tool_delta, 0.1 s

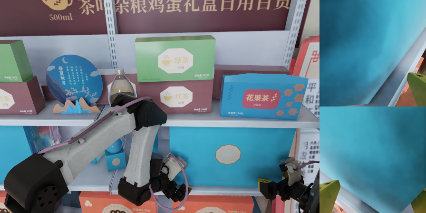R 379 611 592, -44 21 87, 89 -3 45, 94. L 48 627 613, 62 46 63, 62 20 -76, 94. Camera 364, -1 47 88, 100 3 0

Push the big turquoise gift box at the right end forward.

R499491501505500503500 L511514495500502502500
